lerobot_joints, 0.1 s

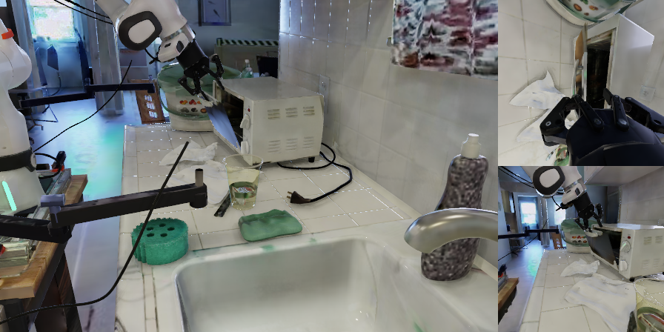R joints -13 -9 32 -148 16 173 86, 540 167 188, 52 15 -84, 84 11 53, 55. Camera 366 -1060 429, 21 91 -36, 97 -22 0
{"j1.pos": -12.6, "j2.pos": -9.1, "j3.pos": 32.5, "j4.pos": -147.9, "j5.pos": 15.8, "j6.pos": 173.1, "j7.pos": 86.3, "grip.pos": 63}

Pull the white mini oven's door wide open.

{"j1.pos": -4.3, "j2.pos": -13.7, "j3.pos": 27.1, "j4.pos": -156.8, "j5.pos": 23.9, "j6.pos": 179.1, "j7.pos": 79.8, "grip.pos": 63}
